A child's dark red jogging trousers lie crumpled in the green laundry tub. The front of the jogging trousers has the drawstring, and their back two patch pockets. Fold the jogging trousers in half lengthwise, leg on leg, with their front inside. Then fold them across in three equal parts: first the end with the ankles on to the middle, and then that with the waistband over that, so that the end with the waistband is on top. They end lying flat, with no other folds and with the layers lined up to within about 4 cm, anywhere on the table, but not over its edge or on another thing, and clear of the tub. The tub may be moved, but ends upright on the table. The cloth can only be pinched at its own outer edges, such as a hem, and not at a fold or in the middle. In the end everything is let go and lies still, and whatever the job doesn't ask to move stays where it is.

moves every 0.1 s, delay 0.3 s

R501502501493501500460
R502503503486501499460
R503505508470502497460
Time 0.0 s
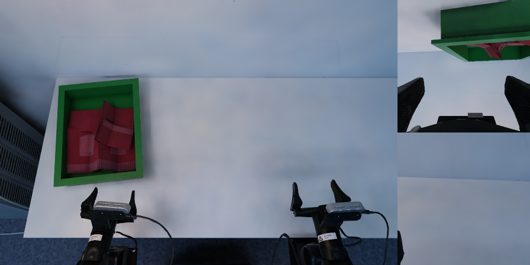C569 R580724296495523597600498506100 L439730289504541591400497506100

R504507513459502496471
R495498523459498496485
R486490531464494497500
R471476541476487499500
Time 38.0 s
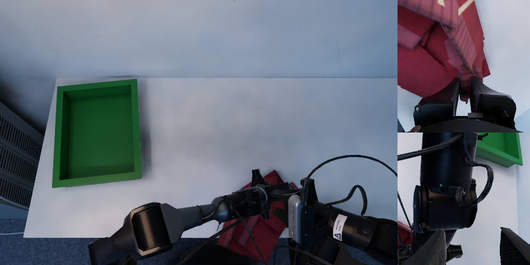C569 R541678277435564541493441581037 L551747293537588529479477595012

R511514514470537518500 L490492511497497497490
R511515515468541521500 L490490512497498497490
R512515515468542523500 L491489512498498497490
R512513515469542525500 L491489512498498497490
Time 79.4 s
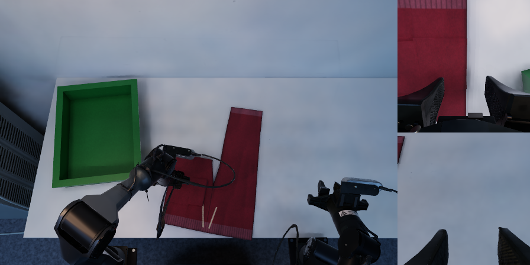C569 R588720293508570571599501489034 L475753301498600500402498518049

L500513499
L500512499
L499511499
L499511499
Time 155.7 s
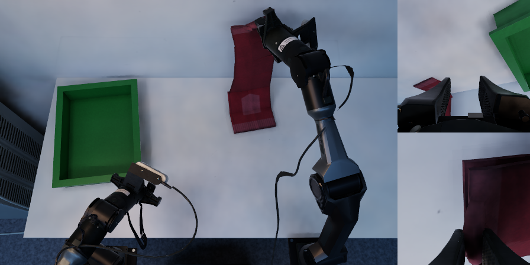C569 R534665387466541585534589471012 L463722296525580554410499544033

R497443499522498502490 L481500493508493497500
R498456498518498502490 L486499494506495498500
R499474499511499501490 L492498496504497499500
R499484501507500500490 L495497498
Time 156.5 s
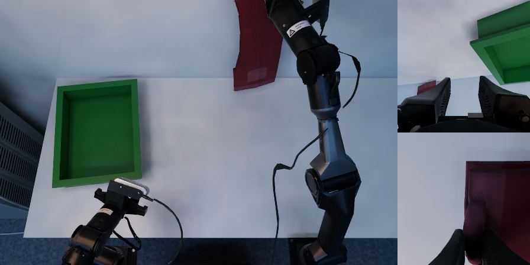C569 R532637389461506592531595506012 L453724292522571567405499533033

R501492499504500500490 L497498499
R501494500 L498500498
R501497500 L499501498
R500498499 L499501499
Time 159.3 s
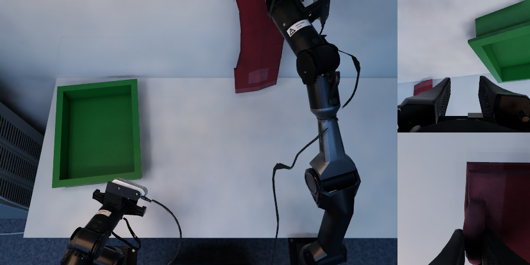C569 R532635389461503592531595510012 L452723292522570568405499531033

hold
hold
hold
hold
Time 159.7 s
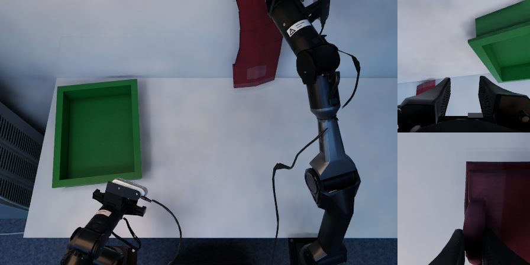C569 R532635389461503592531595510012 L452723292522570569405499531033

hold
hold
hold
hold
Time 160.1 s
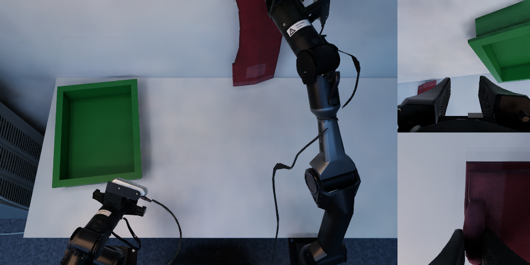C569 R532635389461503592531595510012 L452723292522570568405499531033

hold
hold
hold
hold
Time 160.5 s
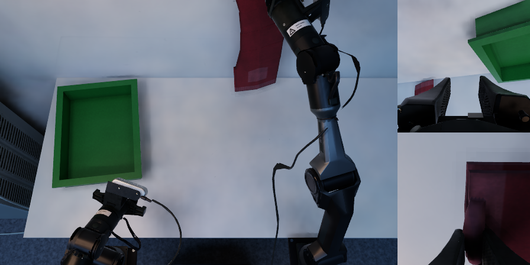C569 R532635389461503592531595510012 L452723292522570568405499531033

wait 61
R501502495497500500490
R503503490494500500490
R508513476487501500490
R512521464481502500490
R517534453479504500490
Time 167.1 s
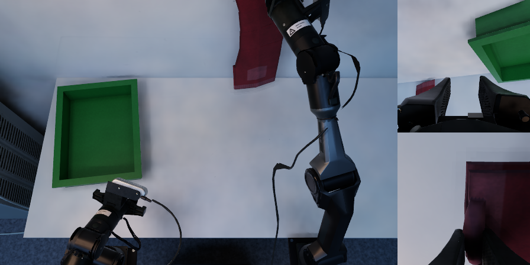C569 R532636389461505592531595508012 L452723292522570569405499531034

R520545447479505500490
R519554445480504499490
R518557445482504499490
R518557445485503499490
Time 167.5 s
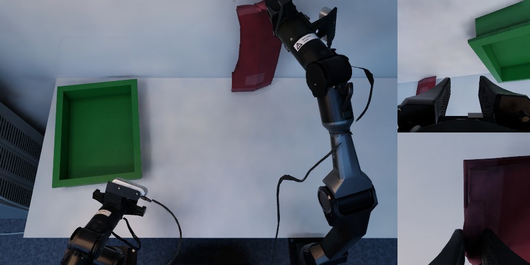C569 R536644376463524590530594488012 L452723292522570569405499531034

R518555444488503500490
R519552443492502501490
R519551443494502502490
R519552444496502503490
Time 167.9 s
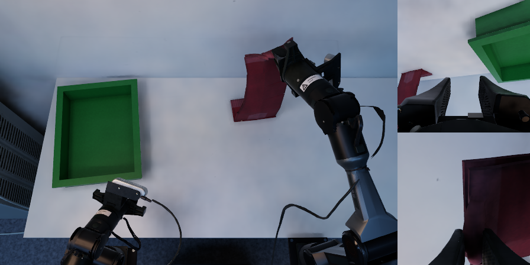C569 R543663357467544584530589466012 L452723292522570569405499531034

R519552445497502504490
R519555447498503504490
R519557449498503504490
R518560453494504504490
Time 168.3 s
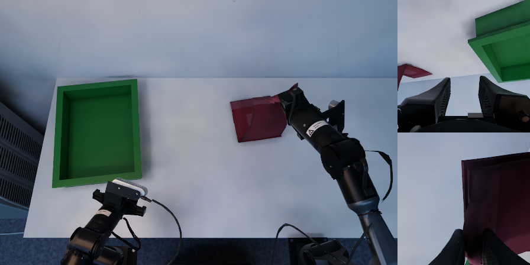C569 R549681337468550580528586458012 L452723292522570569405499531034

R517561456490505504490
R511560471481504502490
R506560486473503500490
R498561507464500496490
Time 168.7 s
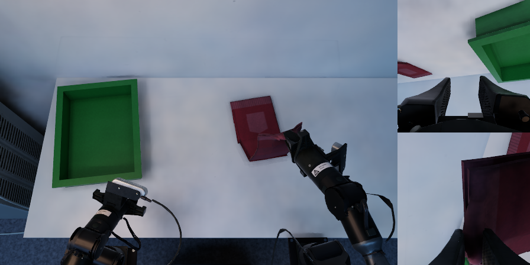C569 R555700319468553578522585452012 L452723292522570569405499531034

R492564522459498493490
R490562531460497491490
R490563532462498489490
R492561529466499489490
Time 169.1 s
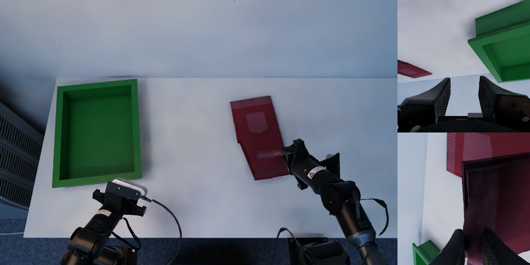C569 R556718316470574560522566428012 L452723292522570568405499531034

R492560526470499490490
R493555522475499492490
R494551519479499493490
R496539511484500494490
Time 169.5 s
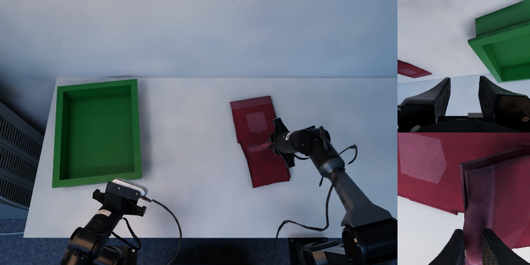C569 R552737329479595525529530409012 L452723292522570568405499531034

R498529504487500495490
R501517498491500496490
R502510494494500497490
R503506492496500498490
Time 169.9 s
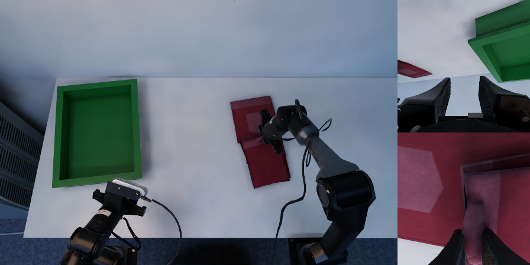C569 R549752338485599507530511405012 L452723292522570568405499531034

R503505492496500498490
R503505492496500498490
R503505492496500498490
R502505493497500499490
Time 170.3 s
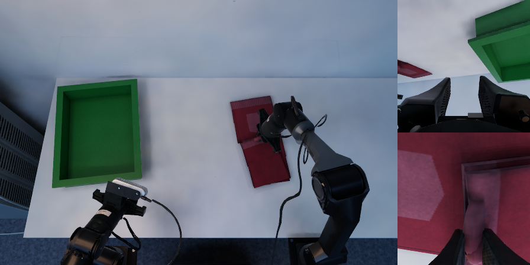C569 R549754339486599504530508405012 L452723292522570568405499531034

R501504495
R501503496
R501502496
R500502497
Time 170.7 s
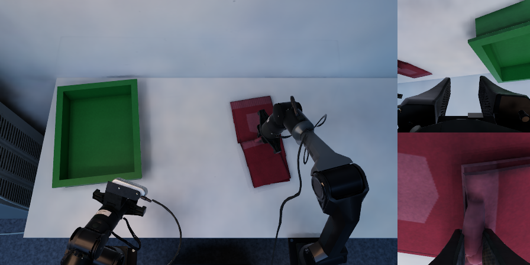C569 R549754338487599502530506405012 L452723292522570568405499531034

R500501498
hold
hold
hold
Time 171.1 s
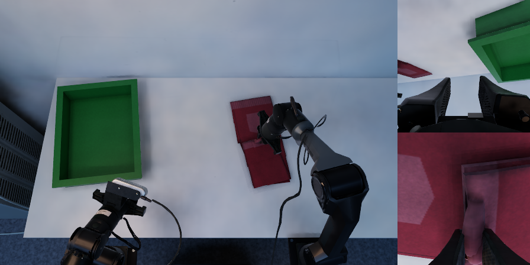C569 R549755337487599501531505405012 L452723292522570568405499531034

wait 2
R501502502499502500490
R503504504498504499490
R506508508497507499490
R508510513497510499490
R509509514498510499490
R509506513498509499490
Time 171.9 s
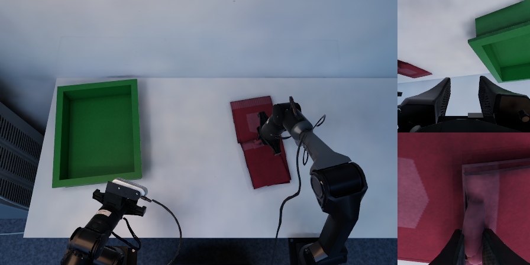C569 R550756337488599499529502404012 L452723292522570568405499531034

R507502510500506500524
R505499508501503500524
R503497507502502500516
R502497507
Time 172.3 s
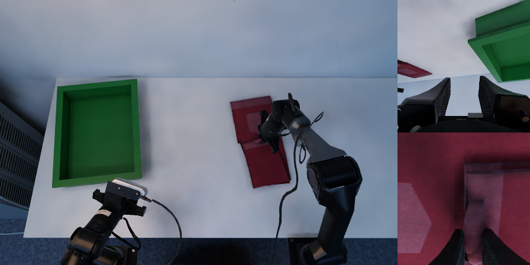C569 R551760339489599495520497402015 L452723292522570568405499531034

R502497507
R502497507
R502498505
R503491504
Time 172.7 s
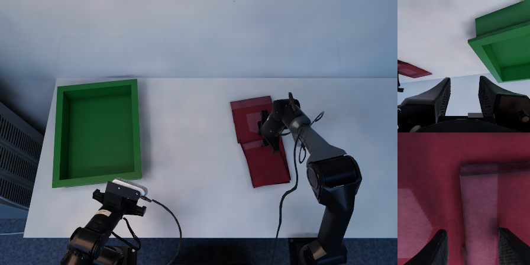C569 R551760340489599495518497402034 L452723292522570568405499531034

R503484502
R501473513503500500500
R499464524505500500500
R495466549511500500500
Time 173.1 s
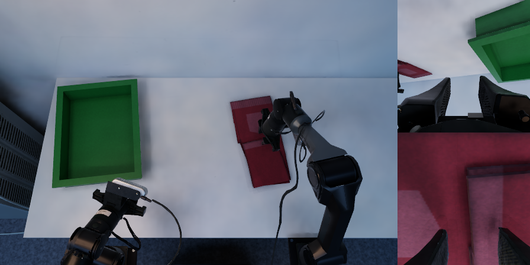C569 R552759341489599496518498402034 L452723292522570568405499531034

R493475567514500500500
R492494576515500500500
R492508577514501500500
R494514560511501499500
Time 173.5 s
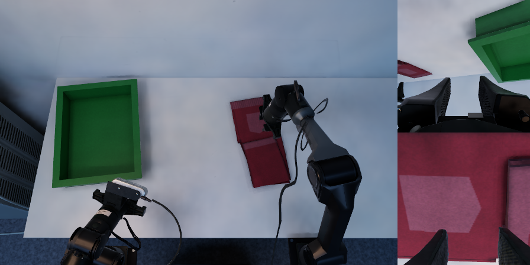C569 R551749353489599505518507402034 L452723292522570568405499531034

R496513543508500499500
R498507522504500499500
R499501509
R499498502
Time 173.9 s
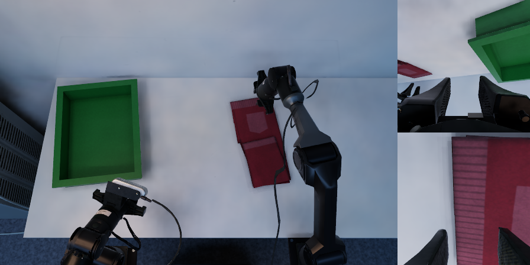C569 R548752377489597520517522404034 L452723292522570568405499531034

R499497501
R499498501
hold
hold
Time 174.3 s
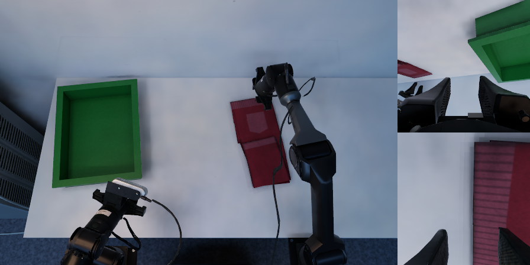C569 R547754381489597522517524404034 L452723292522570568405499531034

hold
R499503499499499501512
R500508498497499501512
R501517497495500502506
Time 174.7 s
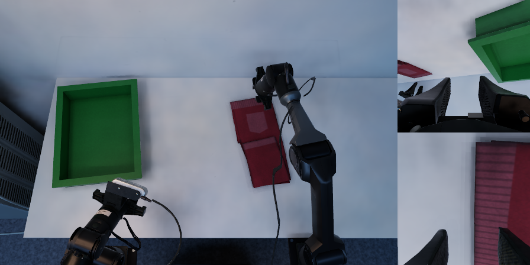C569 R547753381489597522517524404034 L452723292522570568405499531034

R502525496494500503500
R502527496494500504500
R501526497495499503500
R500518499497499502500
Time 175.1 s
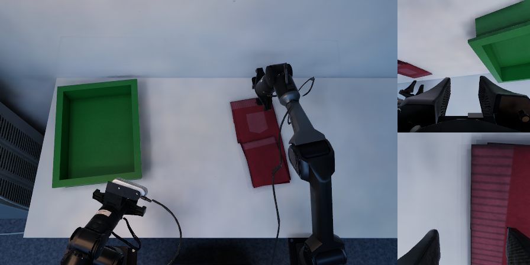C569 R548756380489597520517521404046 L452723292522570568405499531034

R499512500
R499509500499499502460
R499509499499500502460
R500509498499500501470
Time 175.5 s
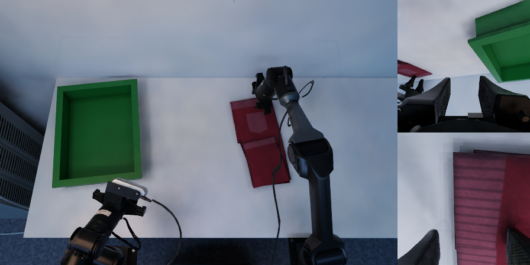C569 R549763379488598515516516403046 L452723292522570568405499531034

R501507498499500501489
R501507498499500501489
R501507498499500500489
R501499496
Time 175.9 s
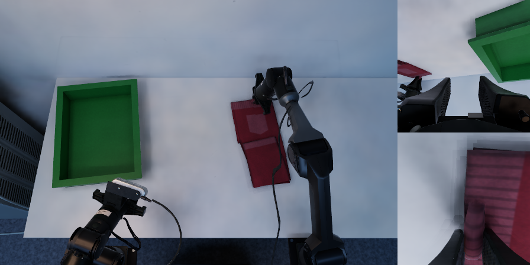C569 R548763379486598515516517403012 L452723292522570568405499531034

R501492494500500500490
R502477490501500500490
R503462487503500500490
R502458490504500500490
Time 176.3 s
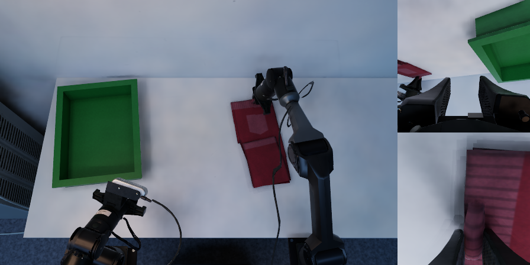C569 R548763379486598515516517403012 L452723292522570568405499531034

R501460495505500500490
R500474498503500500490
R500484499
R500490500
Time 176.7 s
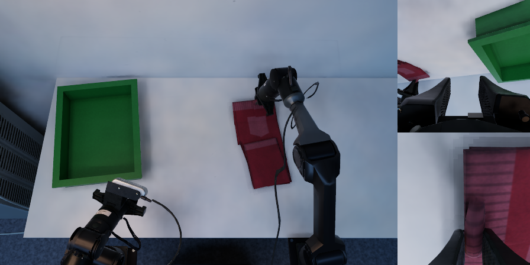C569 R549756375486598516516518403012 L452723292522570568405499531034

R500490500
R500490501
R500490501
R500491501
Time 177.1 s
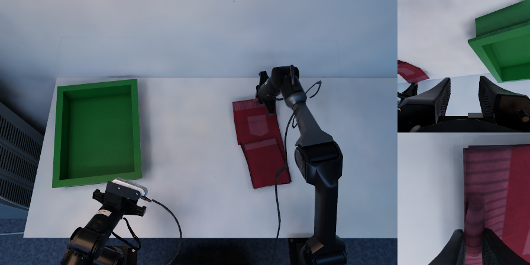C569 R549753375486597517516519403012 L452723292522570568405499531034

R500492502
R499495502
R499497502
hold
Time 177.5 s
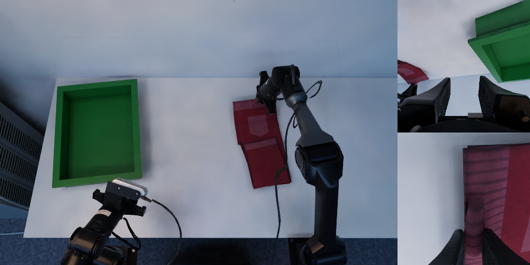C569 R549751375486597517516519403012 L452723292522570568405499531034

hold
hold
hold
hold
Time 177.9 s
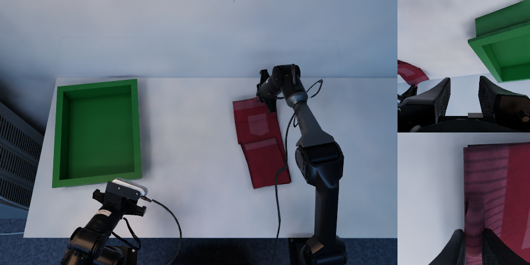C569 R549750375486597518516521403012 L452723292522570568405499531034

R500495496
R501490492501500500490
R503476481503500501490
R505465473504500501490
R505457465508500501490
R505454460511500502490
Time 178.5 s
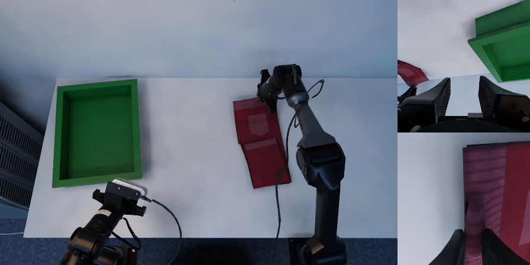C569 R550748373486597518516520403012 L452723292522570568405499531034

R506458454517500503490
R507463451522500504490
R506475454522499503490
R505485459521499503490
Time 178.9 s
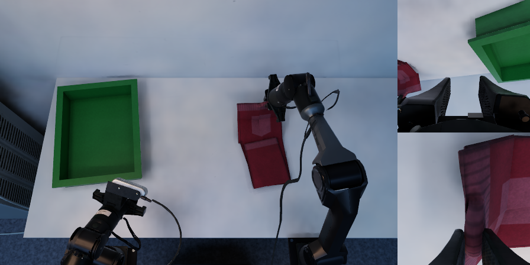C569 R552733360485595526514528405012 L452723292522570568405499531034

R504491462519499503490
R502496476512499502490
R502502477508498501490
R502508472506498501490
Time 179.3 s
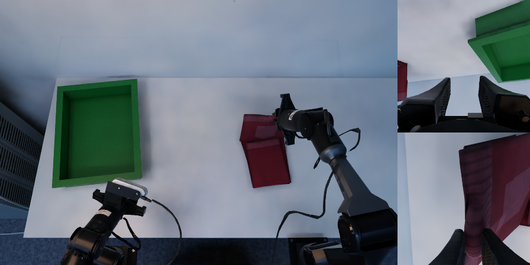C569 R555724344482586547512550414012 L452723292522570568405499531034

R504512464506498501490
R503518463504499500490
R503523465
R504526467500499500490
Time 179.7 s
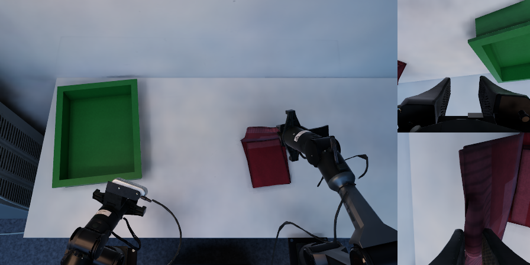C569 R557725334480581555513557419012 L452723292522570568405499531034

R503519479
R502520480499499499490
R503524478498499499490
R503527475496500499490
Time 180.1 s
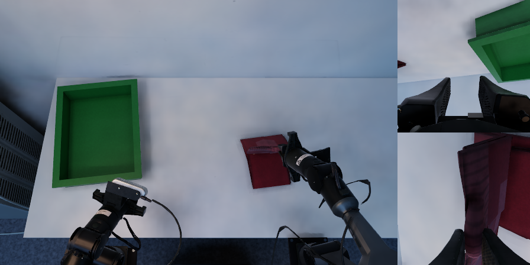C569 R559732322480581555514558420012 L452723292522570568405499531034

R503521482497499499490
R502518485497499499490
R502518486496499499490
R502520485495500499490
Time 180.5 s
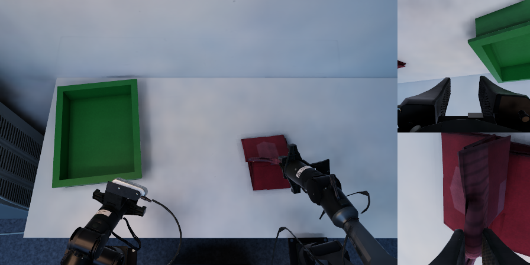C569 R560738315481583553514556418012 L452723292522570568405499531034

R501519486495500499490
R501519485494500499490
R502519484494499499490
R503520484493499499490
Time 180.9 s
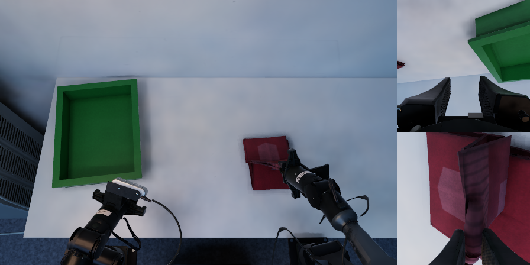C569 R561742312481583552515555418012 L452723292522570568405499531034

R503521483492499498490
R503522482492500499490
R503521483492500499490
R503521483492500498490
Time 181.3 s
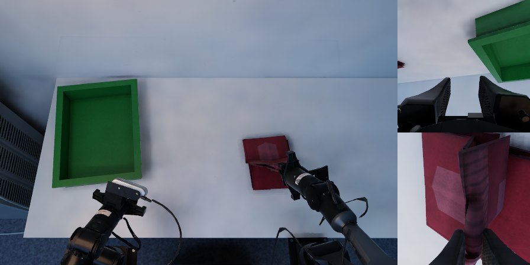C569 R561743311481583552516555418012 L452723292522570568405499531034

R503520483492500498490
R503519484492500498490
R503519484492500498490
R503519484492499498490
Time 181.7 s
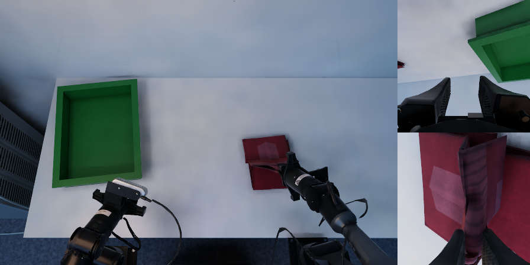C569 R561743311481583552515555418011 L452723292522570568405499531034

R503519484492499498490
R503517485492499498490
R502514487493500499490
R502514487493500499490
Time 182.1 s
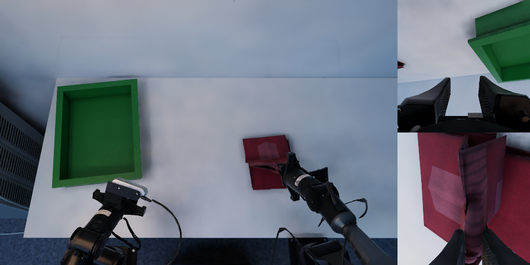C569 R561744311481583552515555418011 L452723292522570568405499531034

R503514487493500499490
R503514487493500499490
R502514487493500499490
R502514487493500499490
R502513487493500499490
R503513488493500499490
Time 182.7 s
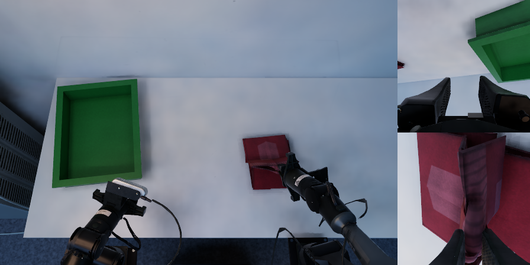C569 R561744311481583552516555418011 L452723292522570568405499531034

R503514487493500499490
R502514487493500499490
R503514487493501499490
R503514487493501499490
R503514487493501499490
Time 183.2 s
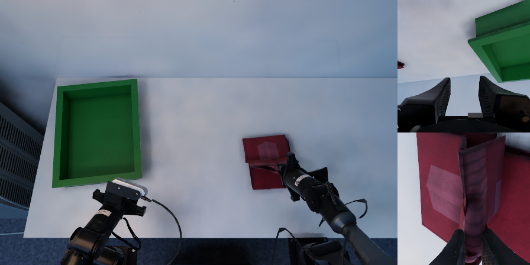C569 R561744311480583552516555418011 L452723292522570568405499531034

R503514487493500499524
R503513488493500499524
R503513488494500499517
R501504496
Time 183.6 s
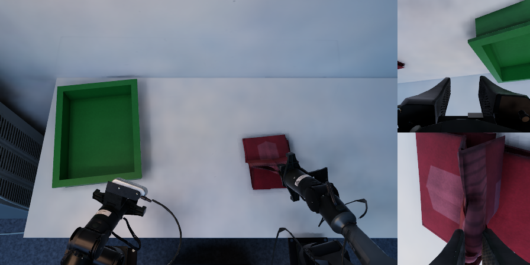C569 R561744310481583552515555418014 L452723292522570568405499531034

R498492510505501501500
R498489514506501501500
R498489513506501501500
R499485508505500501500
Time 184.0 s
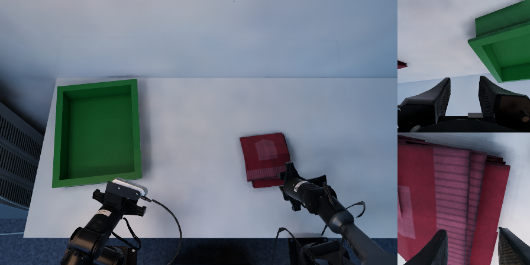C569 R562752302483590540518543411034 L452723292522570568405499531034

R500482502503499500500
R502474496503493497500
R504468491503488493500
R505468493506474484500
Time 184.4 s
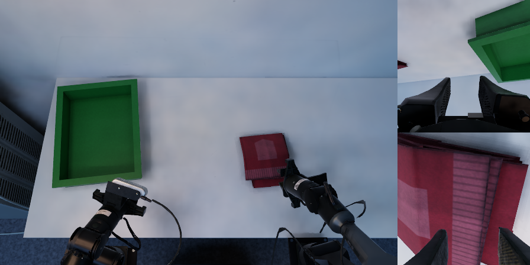C569 R562748305482588544516547413034 L452723292522570568405499531034

R506470496508463477500
R505473500511453471500
R505475501512449468500
R506475502513447466500
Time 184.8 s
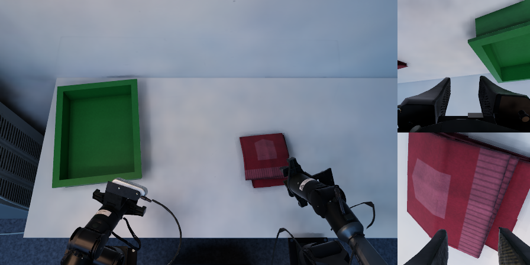C569 R562739304482587546535550421034 L452723292522570568405499531034

R507475502513447464500
R507475501513449465500
R507476500513452466500
R505481499510463473500
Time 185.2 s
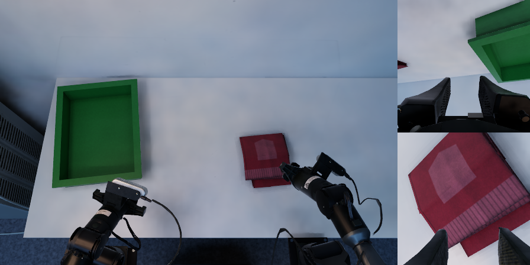C569 R565731305483586549585538463034 L452723292522570568405499531034

R505486499507473479500
R504492499504485488500
R502495498502493493500
R501497499501497497500
